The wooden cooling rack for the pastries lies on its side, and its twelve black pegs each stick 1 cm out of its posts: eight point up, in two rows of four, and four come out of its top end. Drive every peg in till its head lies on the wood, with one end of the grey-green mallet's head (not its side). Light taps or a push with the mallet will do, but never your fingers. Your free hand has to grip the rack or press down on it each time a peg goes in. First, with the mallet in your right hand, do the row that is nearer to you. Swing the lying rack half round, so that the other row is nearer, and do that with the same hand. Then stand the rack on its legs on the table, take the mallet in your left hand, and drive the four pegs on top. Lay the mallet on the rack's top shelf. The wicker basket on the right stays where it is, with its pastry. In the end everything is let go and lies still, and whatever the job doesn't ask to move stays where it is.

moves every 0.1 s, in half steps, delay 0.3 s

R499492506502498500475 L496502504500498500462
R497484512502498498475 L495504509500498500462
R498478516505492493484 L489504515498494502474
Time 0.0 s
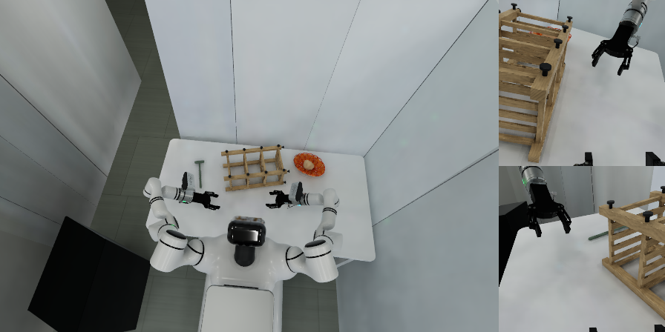C562 R534825375420556521531509595063e583764310 L470819370582557503518479404063e425762322

R498478516509486489500 L488504521498490504492
R499480514513482485500 L488506521497486506500
R499480514514478483500 L488508519497482508500
R499482514516478482500 L488510517497482508500
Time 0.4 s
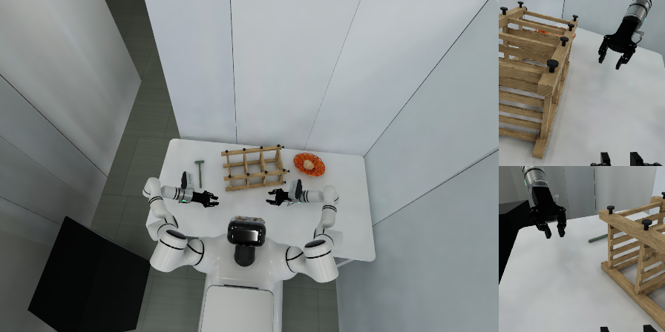C562 R534822378421557520528505596040e583762312 L468820371582557505522478405026e425762322

R500480516516478482500 L490510517495482507500
R499480514514478483500 L490508517495482507500
R500478516516478482500 L488508517497482506500
R500480516516478482500 L488510517497482506500
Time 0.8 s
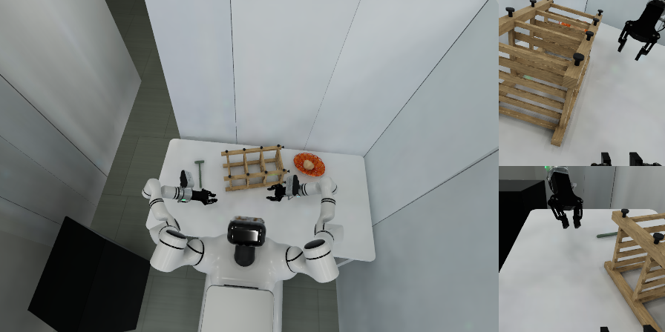C562 R533818381425565515514493599040e584759317 L466822376577562514534477409025e427764319

R499482514514478483500 L488510517497482506500
R500480516516478482500 L490508517497482506500e500508482
R500478516516478482500 L488508517495482507500e498508482
R500480516516478482500 L486508517497482506500
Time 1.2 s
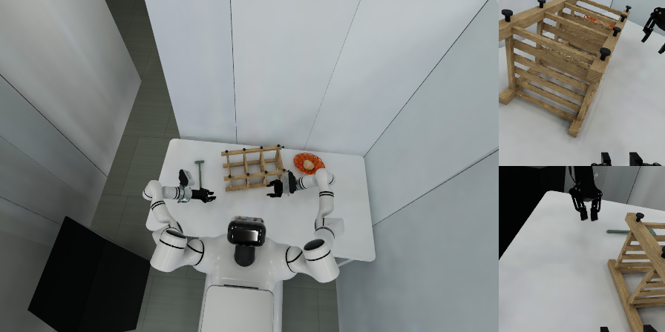C562 R533814383431572511497482598040e584756321 L463823380572566521547476415025e429766317

R500480516516478482500 L486508519497482508500
R500480516514478483500 L490510517495482507500
R500480518514478483500 L490508517495484507500
R500480518516478482500 L488508517497484506500e499504486
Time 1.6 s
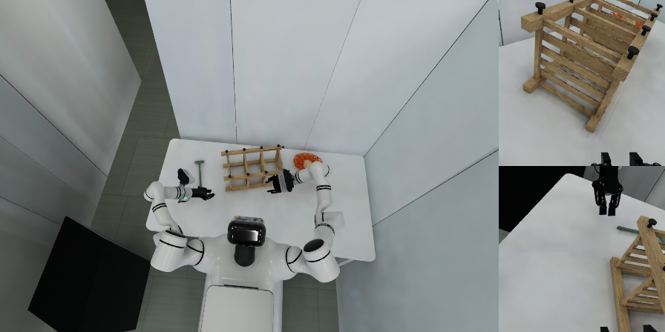C562 R532810387439578510479472594040e583752326 L460824384565570528559476423025e430768314

R500480516516478482500 L490508519497482508500e496504484
R500482518514478483500 L484508518497482508500
R500482520516478482500 L486508517497482506500
R500482520516478482500 L488508517497482506500
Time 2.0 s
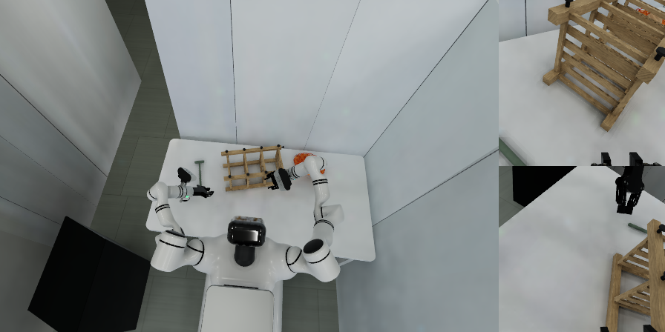C562 R532806390447584510462466586040e582748331 L458826387558575533570476432025e432769312

R500482520514478483500 L490508517497484506500
R498482522514478483500 L490508519495484507500e491500493
R498484522516480482500 L490506519497482508500e487500493
R498484522516480482500 L482506520499482508500
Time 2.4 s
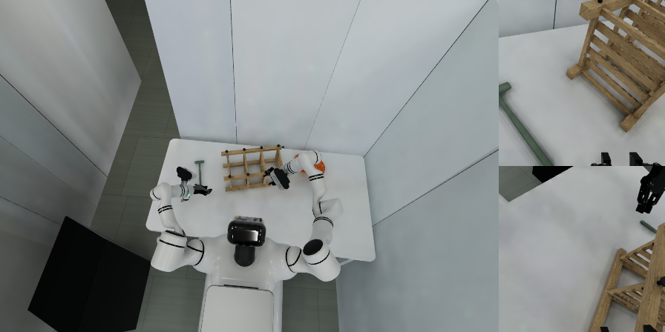C562 R531802394456589512445463574040e580744334 L455828391549578538579478443025e433769311

R498484522516478482500 L482510518497482508500
R499486526517478484500 L490508517495484507500
R499488526517478484500 L492504521497484506500e490496503
R499490526516480482500 L490506521497484508500e484496502
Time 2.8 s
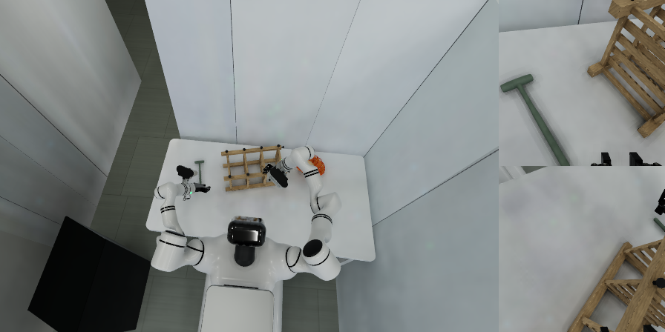C562 R531799398465592515430463561040e578740338 L452830395539582542587481455025e433770310

R497492526516480482500 L482508518497482508500
R495494529516478482500 L482506520497482508500
R495498529514478483500 L492506521497484506500
R495502527515478485500 L494506521497484506500e487492513
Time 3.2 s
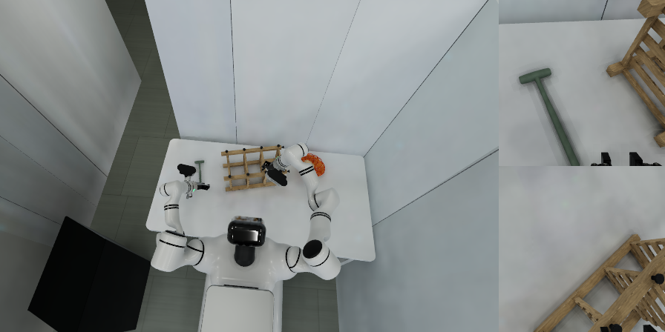C562 R531797403473594521417466545040e576737340 L450832398530585543593484467025e433769311

R493502527517480484500 L492508519497484508500e481490514
R494506525514480483500 L482506520497484508500
R492506525514478483500 L484506520497484508500
R494506525517478484500 L490506521497484508500
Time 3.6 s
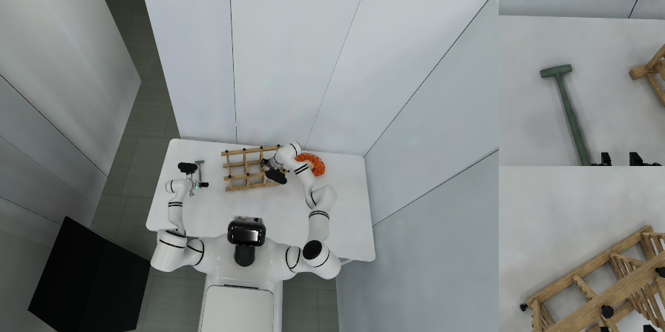C562 R530797408481594528408473528040e573734342 L448833402520588543597487481025e433768314

R494508525515480485500 L494506519497484506500e488486525
R497506514509488491500 L497502514498492504500e474486517
R495506513509488491500 L487500515499494506500
R495508515511484489500 L487504515499488506500
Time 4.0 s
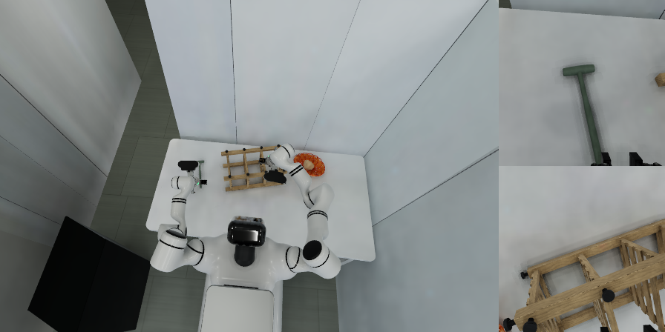C562 R529798413487593535402482511040e571734342 L444835405510590542600492494025e433767317

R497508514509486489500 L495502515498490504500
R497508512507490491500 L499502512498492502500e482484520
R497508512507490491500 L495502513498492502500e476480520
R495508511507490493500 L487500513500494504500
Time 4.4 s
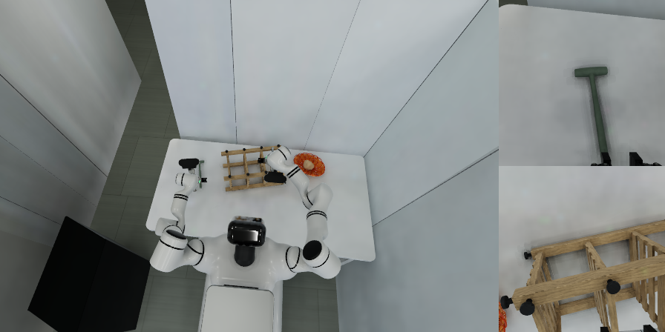C562 R529799417490591541401489500040e570735342 L442836408503591541600496502025e431764321

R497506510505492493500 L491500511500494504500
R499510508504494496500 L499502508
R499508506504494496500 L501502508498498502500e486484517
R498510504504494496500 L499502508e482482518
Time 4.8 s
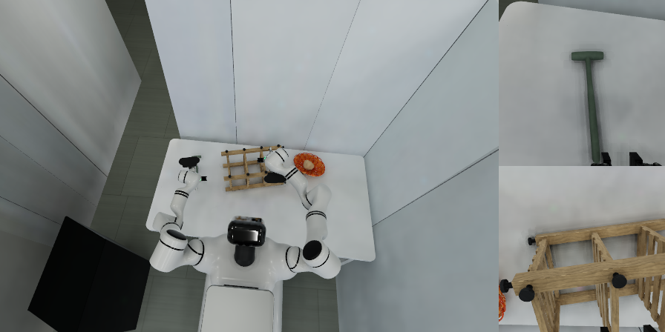C562 R528801419492589545400494493040e569736342 L441837409499592540600497508025e429762324

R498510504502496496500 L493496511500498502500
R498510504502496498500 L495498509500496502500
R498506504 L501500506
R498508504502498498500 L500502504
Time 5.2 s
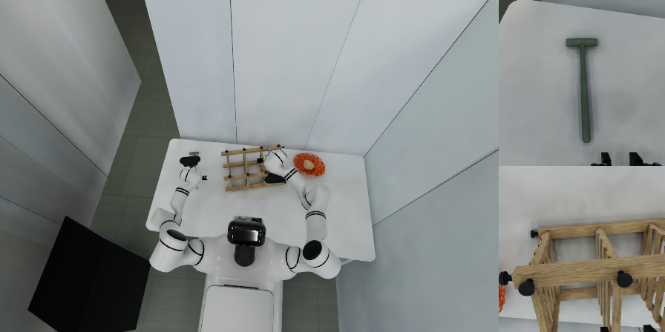C562 R528802420493588546401497490040e569737342 L441838410497592539600499509025e428760327

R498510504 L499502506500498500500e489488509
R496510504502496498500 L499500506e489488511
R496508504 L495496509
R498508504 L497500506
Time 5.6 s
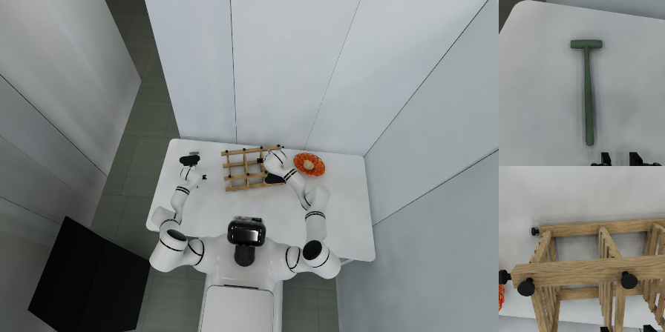C562 R528804421493588547401498489040e568737341 L440838411496592539599499511025e428759328

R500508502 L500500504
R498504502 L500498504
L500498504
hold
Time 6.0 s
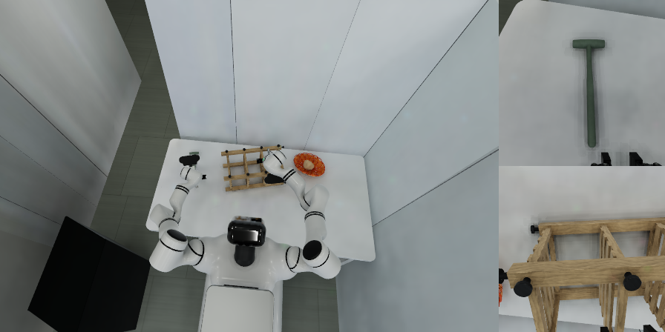C562 R528805422493588548401499487040e568737341 L439839412496592538599500512025e427758329

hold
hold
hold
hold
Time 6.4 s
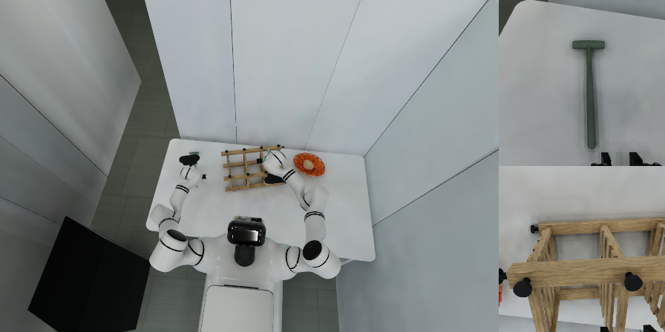C562 R528805422493588548401499487040e567738341 L439839412496592539599500512025e427757330

hold
R500508502 L494502505502498502500
R500514504 L491502509
R500516504 L487504511504500502500
R500514504 L487502513
R500510502 L487502509504500500500
R500508502 L487504509
R500508504 L489504509504500500500
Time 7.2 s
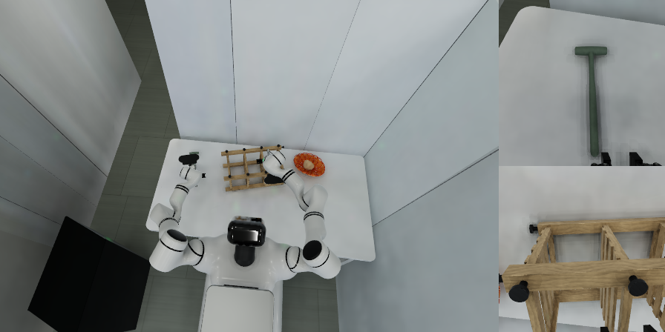C562 R528808423493588548401499487040e566738341 L438839415495591541599500512025e427757330

R498510504 L489504507
R496508504 L493502507504500502500
R498506502 L490504505
R500504502 L492504505e490496501
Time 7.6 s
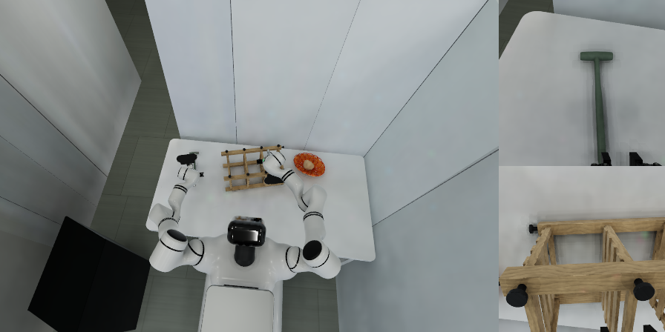C562 R528810424493588548401499487040e566738341 L435839417495590543599500512025e426757330

R498506502 L492506503502500500500
R498506502 L493502507
R498506502 L490506503
R498504502 L492504501
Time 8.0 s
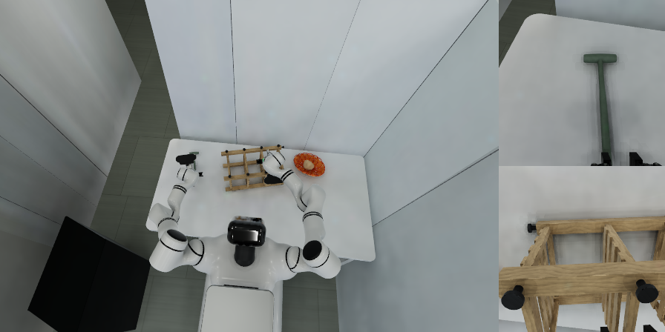C562 R528811424493588548401499487040e565739341 L434840418495589545599500512025e426757330

R498504502 L496502504502500500500
R496504502 L497504506
R498506502 L494508503502500502500
R496504502 L494508503
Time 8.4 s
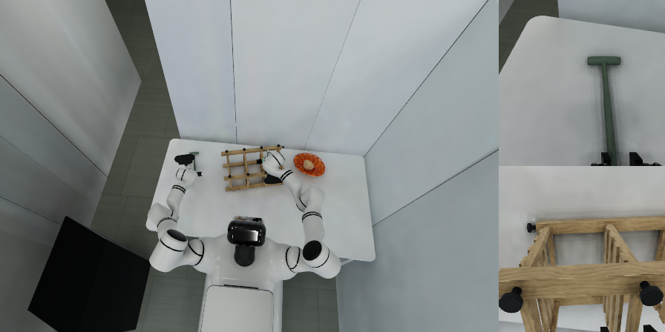C562 R528812425493588548401500487040e564739341 L432840419495589546599500512025e425756330

R498504502 L496508502504500500500
R496504502 L496506500
L500506498
L500504498
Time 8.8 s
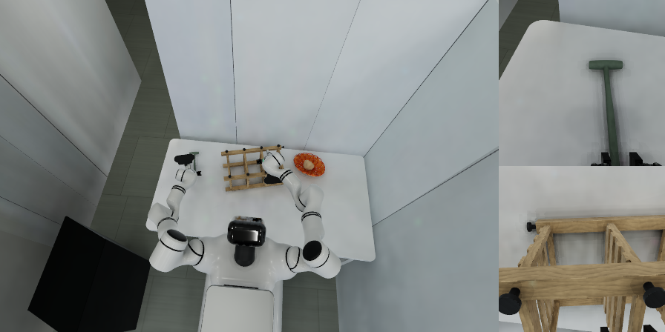C562 R528813426494588548401500487040e563738341 L431841420494588548599500512025e425757330

L500504498
L502502498
hold
hold
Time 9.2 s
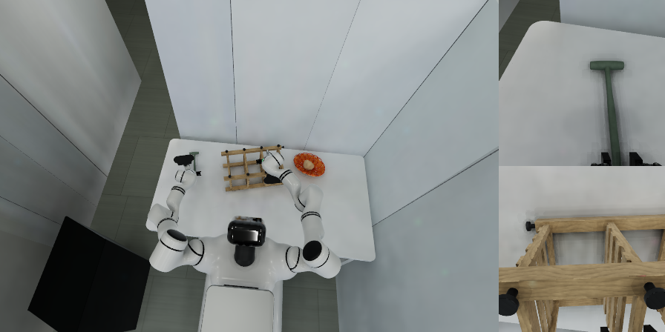C562 R528814426494588548401500487040e563738341 L431842420494587549599500512025e425757329

hold
hold
L500502500
L498504502
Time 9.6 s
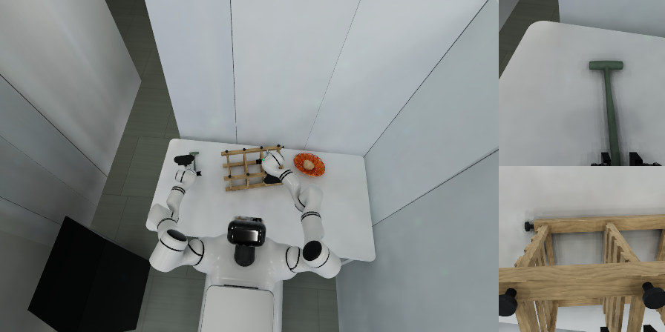C562 R528814426493588548401500487040e563738341 L431842420494587549599500512025e425757329

L498506502
L502504504
L503504506
L503506506
L503504506
L503504506
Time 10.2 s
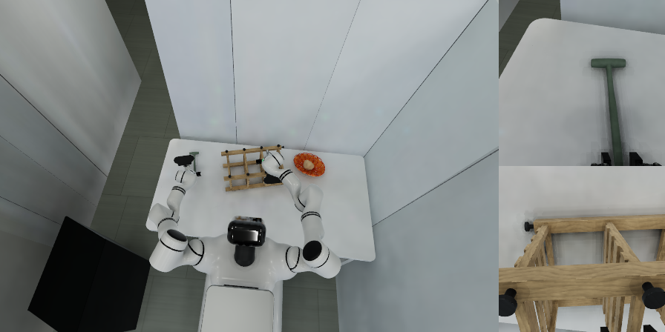C562 R528814426493588548401499487040e563738341 L431843420494587548599500512025e426757330

L503504506
L503504506
L503502506
L503502506
